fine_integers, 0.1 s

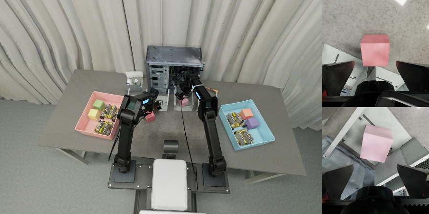R 543 -95 108, 19 15 -97, -69 73 -2, 81. L 397 145 95, 17 8 -98, -45 89 0, 80. Camera -188 37 1146, 51 2 -86, 4 -100 0
54283,-9542,10818,-10758,26966,1062,8115,39658,14534,9473,-6807,28763,612,8043

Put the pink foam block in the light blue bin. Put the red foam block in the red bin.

54255,-9447,8413,-10890,27366,1098,8152,39630,14622,7202,-6679,28793,719,8202
